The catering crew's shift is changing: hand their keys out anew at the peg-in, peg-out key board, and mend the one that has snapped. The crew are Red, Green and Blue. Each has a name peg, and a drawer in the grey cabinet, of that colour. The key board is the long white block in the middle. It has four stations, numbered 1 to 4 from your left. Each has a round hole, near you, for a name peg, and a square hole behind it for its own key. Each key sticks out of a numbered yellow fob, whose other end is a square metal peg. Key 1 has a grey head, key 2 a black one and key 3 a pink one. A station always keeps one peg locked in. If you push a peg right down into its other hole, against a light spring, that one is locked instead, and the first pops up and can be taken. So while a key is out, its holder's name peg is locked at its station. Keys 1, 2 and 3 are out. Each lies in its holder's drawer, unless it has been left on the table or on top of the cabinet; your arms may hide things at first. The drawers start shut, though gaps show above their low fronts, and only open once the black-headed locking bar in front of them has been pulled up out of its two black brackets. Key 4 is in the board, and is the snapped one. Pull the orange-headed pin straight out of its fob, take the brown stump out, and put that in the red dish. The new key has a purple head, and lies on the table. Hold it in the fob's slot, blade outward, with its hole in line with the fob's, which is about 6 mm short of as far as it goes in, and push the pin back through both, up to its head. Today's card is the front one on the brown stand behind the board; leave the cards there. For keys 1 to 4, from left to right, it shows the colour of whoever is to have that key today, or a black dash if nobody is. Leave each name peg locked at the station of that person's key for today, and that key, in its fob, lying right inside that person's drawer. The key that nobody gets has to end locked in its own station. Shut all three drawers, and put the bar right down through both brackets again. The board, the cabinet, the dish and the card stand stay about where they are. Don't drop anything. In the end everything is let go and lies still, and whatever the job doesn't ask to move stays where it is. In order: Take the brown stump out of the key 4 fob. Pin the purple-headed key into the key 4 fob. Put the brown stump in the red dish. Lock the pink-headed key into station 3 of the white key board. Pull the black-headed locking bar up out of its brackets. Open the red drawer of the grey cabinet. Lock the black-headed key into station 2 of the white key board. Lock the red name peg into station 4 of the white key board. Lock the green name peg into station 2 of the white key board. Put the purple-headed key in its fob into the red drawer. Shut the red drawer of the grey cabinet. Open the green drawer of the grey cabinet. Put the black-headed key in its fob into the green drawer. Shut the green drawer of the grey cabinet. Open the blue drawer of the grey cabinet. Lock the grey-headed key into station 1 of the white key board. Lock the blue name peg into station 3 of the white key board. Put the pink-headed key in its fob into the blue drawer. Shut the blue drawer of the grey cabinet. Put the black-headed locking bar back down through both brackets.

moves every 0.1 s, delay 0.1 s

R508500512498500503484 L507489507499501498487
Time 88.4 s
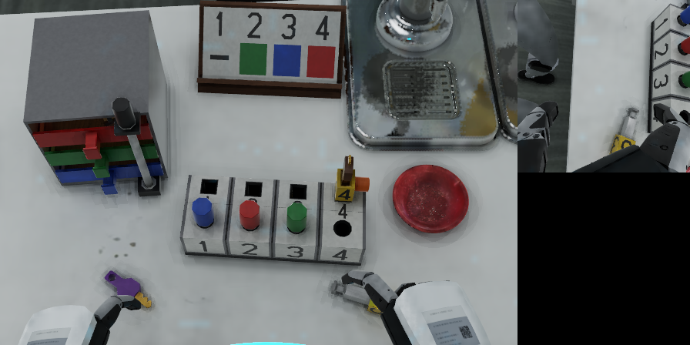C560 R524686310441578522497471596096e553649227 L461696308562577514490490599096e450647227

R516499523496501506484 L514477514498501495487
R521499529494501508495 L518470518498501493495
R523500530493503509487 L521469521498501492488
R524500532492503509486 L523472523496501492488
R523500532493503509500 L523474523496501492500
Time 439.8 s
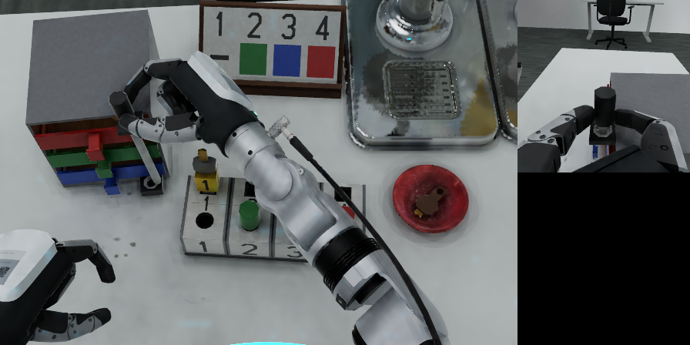C560 R460661369403524491491498600019e531650300 L456676319570571500509491599029e424627243

R502494500
R502491500
R502489501
R502491501
R500492500
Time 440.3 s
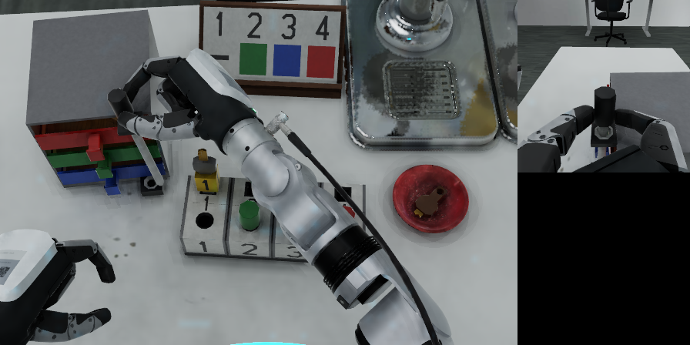C560 R461660369404526492492501600019e532650300 L456676319570571500509491599029e424627243

R500492500
R501493500
R501494500
R501495500
R501496501
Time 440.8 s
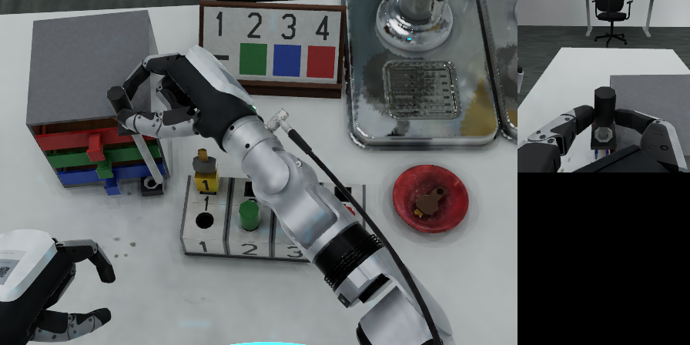C560 R461659369404526492492501600019e532649300 L456676319570571500509491599029e424627243

R501497500
R500498500
hold
R501502501
R501502501
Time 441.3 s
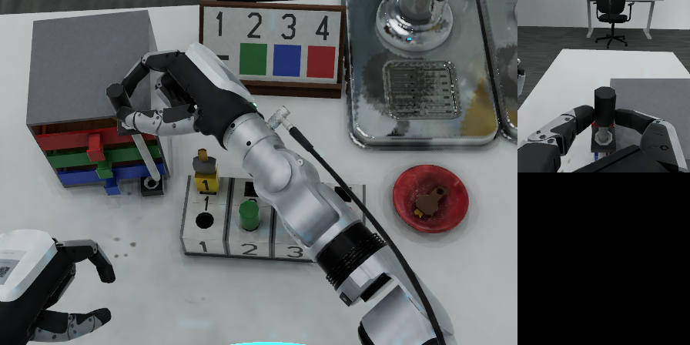C560 R461657369404525491491500600019e532649300 L456676319570571500509491599029e424627243

R501502501
R501502501
R501502501
R501502501
R501502501
R502503500500500504490
R503503499501500509490
R503505499501500508490
R501506499501500505490
R500507499
R500508499
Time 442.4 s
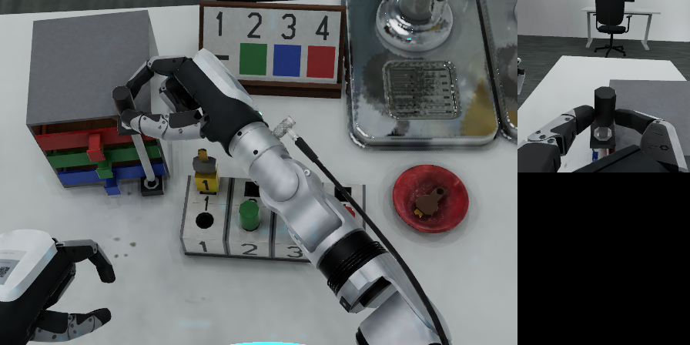C560 R462659369402518492491498600019e532650299 L456676319570571500509491599029e424627243

R499508499
R499508499
R499509499
R499507499
R499504499
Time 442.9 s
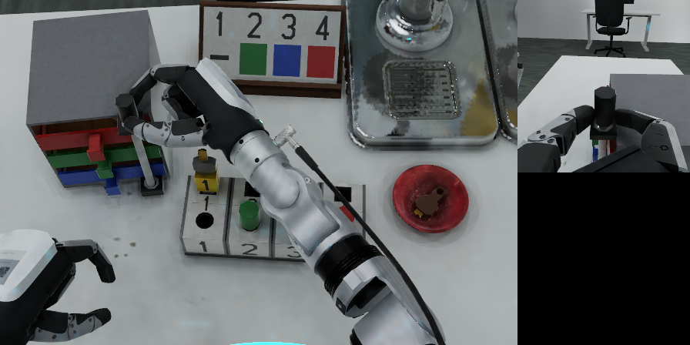C560 R462663369402517492492498600019e530651299 L456676319570571500509491599029e424627243

R499502499
hold
R499501499
hold
R499501499
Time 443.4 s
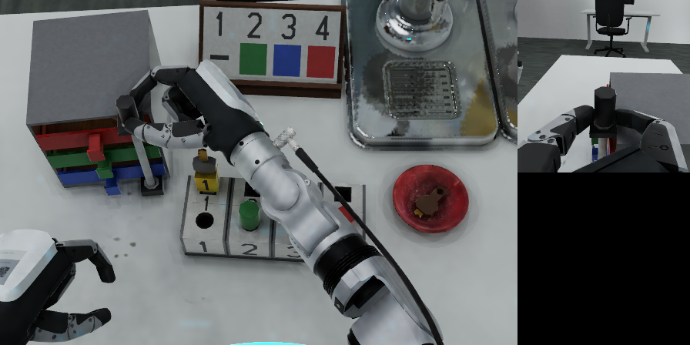C560 R462663369402517492491498600019e530650299 L456676319570571500509491599029e424627243

hold
hold
hold
R499500499500500499524
R499500499500500499524
R499500499500500500514
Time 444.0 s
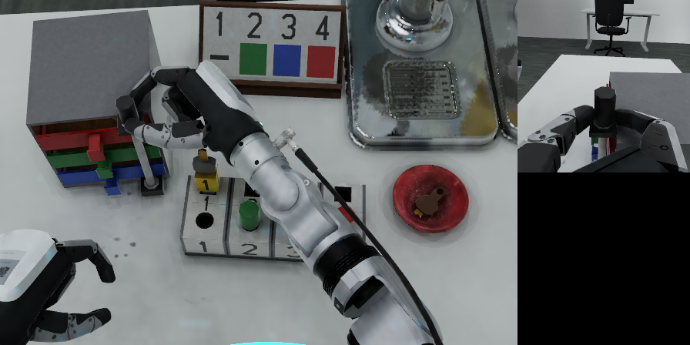C560 R462663369402517492492498600024e530650299 L456676319570571500509491599029e424627243

R500501499500500500505
hold
hold
hold
hold
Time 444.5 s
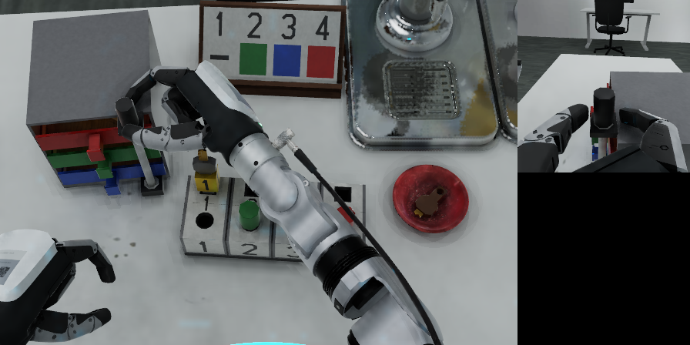C560 R462663369402518492492498600031e530650299 L456676319570571500509491599029e424627243

hold
hold
hold
R512498502
R523496503
R528492503
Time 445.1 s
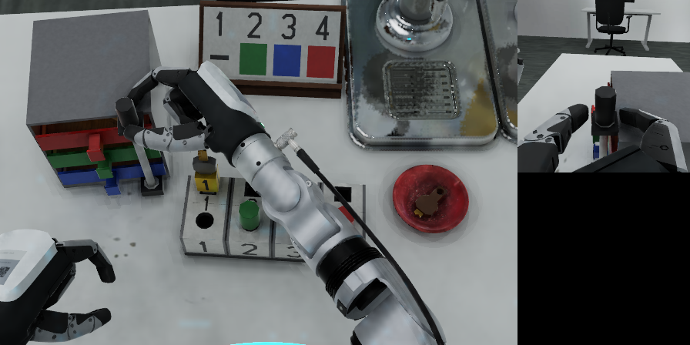C560 R464664368402518492491497600031e532651299 L456676319570571500509491599029e424627243

R529490503
R530491494500500501507
R531493484500499501507
R532492479500499500505
R520490484
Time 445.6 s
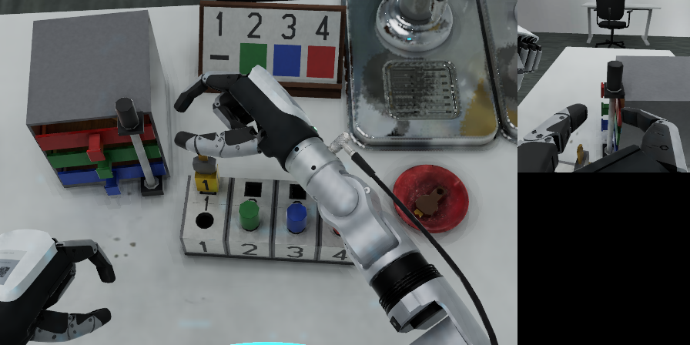C560 R478664365403521492491499600033e544655294 L456676319570571500509491599029e424627243

R521489485502500500506
R527493484501501499506
R534494479502501498505
R524492487
R523491486502501499507
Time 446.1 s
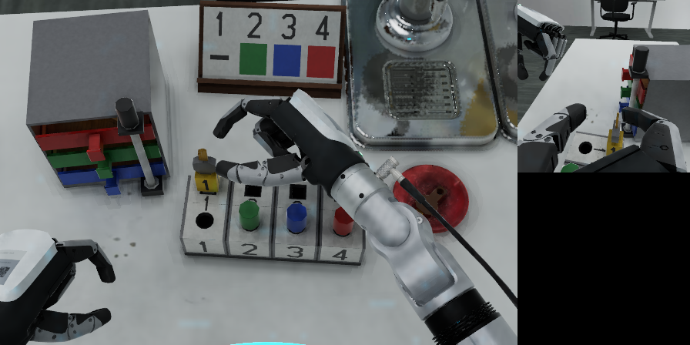C560 R489664357403525491491499600035e555657285 L456676319570571500509491599029e424627243

R530494486502502498507
R537497481502502496505
R527495489502502498500
R525492488503501497506
R530495486503502496506
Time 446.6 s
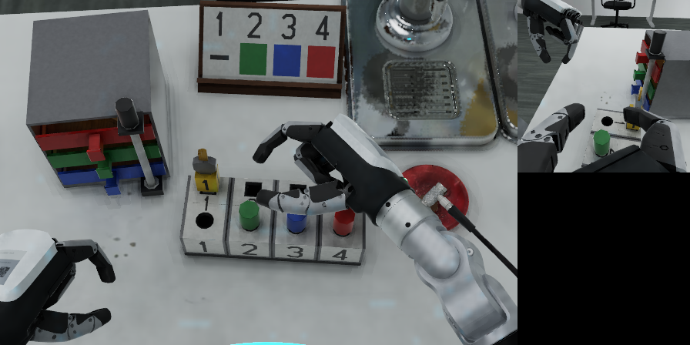C560 R500665348405531492491499600039e565656275 L456676319570571500509491599029e424627243

R538498482503503494505e518492470
R527496488503502497500e510496478
R528496490504502495500
R533499488505502493500
R539503483504503491500
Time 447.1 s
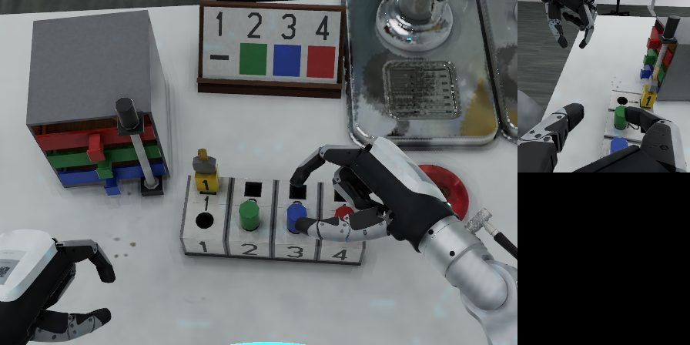C560 R512666339408538493492499600041e570652265 L456676319570571500509491599029e424627243

R528499489504502494500
R528498490505502494500
R533501487504503492500
R540506483504503490500
R530501490504503492500
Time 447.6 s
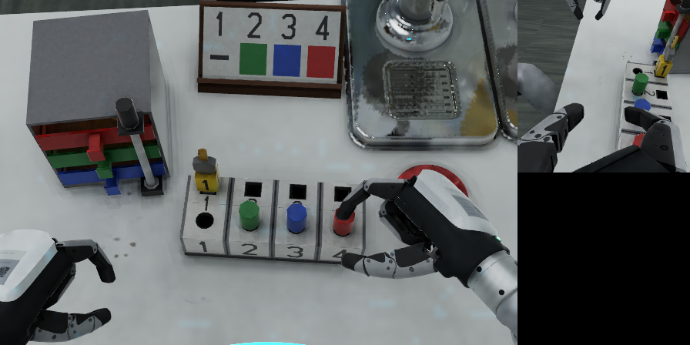C560 R524670330413549495493498600041e574646254 L456676319570571500509491599029e424627243

R530501491505503492500
R536505489505504490500
R539508485504503489500
R533504491504503491500
R529503493504503492500
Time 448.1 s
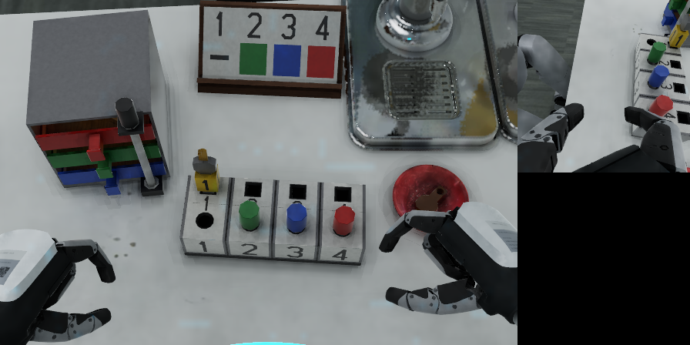C560 R535673322420560498494495600041e575640246 L456676319570571500509491599029e424627243

R528504493503504492500
R527505493502504492500
R524503495502504494500
R521502497502504495500
R520502497502504496500
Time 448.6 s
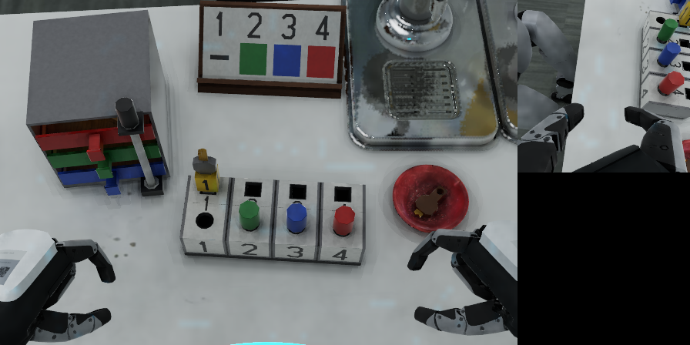C560 R542676318426567501494493600041e575638242 L456676319570571500509491599029e424627243

R518502498501503496500
R518501498501503496500
R518502498501504496500
R518502497501504496500
R515501499501504498500
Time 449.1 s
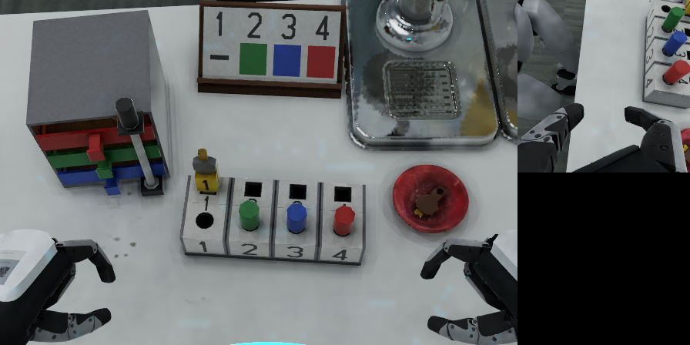C560 R545677316429571502494491599041e574637240 L456676319570571500509491599029e424627243

R513500500500503499500
R512499501500503499500
R511499501500503499500
R510498502500503499500
R510499502500503499500
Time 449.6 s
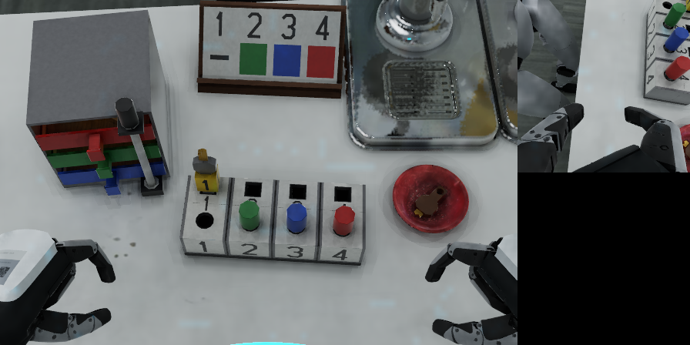C560 R546677315430572503494491599041e574637240 L456676319570571500509491599029e424627243

R508499501
R505499501
R503499501
hold
hold
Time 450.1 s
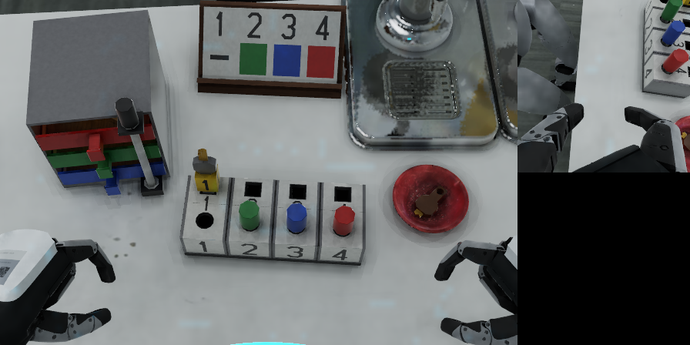C560 R548677316431572504496491600041e574636239 L456676319570571500509491599029e424627243

hold
hold
hold
hold
hold
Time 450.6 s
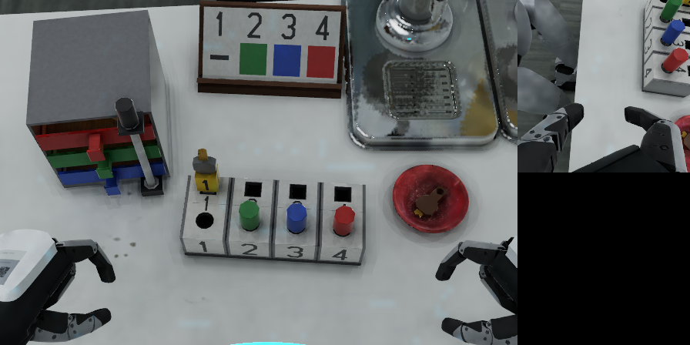C560 R549677316431572504497491600041e574636239 L456676319570571500509491599029e424627243

hold
hold
hold
hold
hold
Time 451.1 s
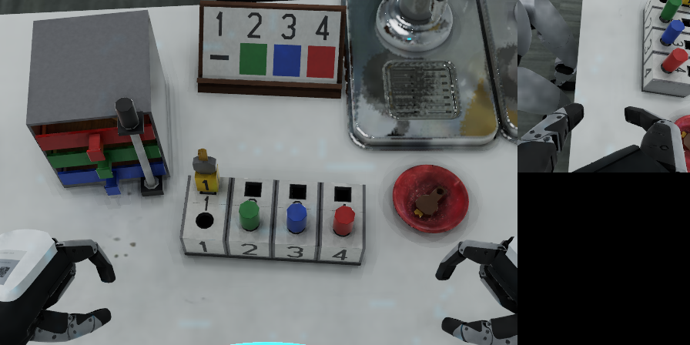C560 R549677316431572504496491600041e574636240 L456676319570571500509491599029e424627243

hold
hold
hold
hold
hold
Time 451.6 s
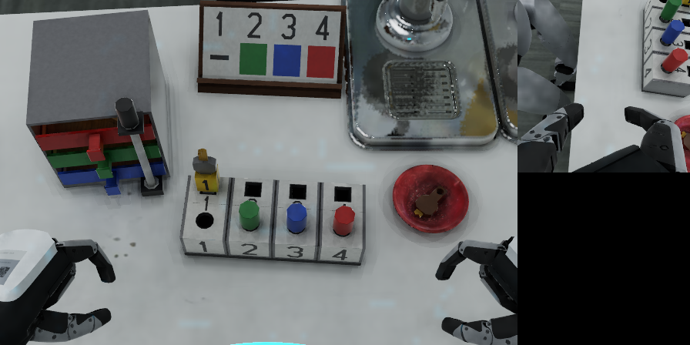C560 R549677316431572504496491600041e574636240 L456676319570571500509491599029e424627243

done
